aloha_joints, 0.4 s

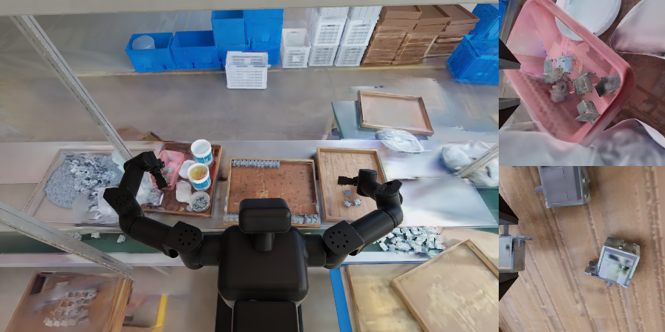R joints -86 -62 129 -70 -20 23 22, 482 -604 39, 34 -33 -88, 89 -18 41, 48. L joints -82 69 -89 -63 -63 -41 -29, 543 574 167, 49 23 -84, -47 88 -4, 31. Camera -198 20 1274, 56 3 -83, 1 -100 -2
[-1.428, 1.196, -1.551, -1.097, -1.106, -0.708, -0.507, 0.29, -1.507, -1.081, 2.259, -1.214, -0.352, 0.409, 0.383, 0.45]

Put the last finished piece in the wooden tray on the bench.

[-1.428, 1.196, -1.551, -1.097, -1.106, -0.708, -0.507, 0.29, -1.498, -1.077, 2.254, -1.201, -0.359, 0.396, 0.381, 0.59]
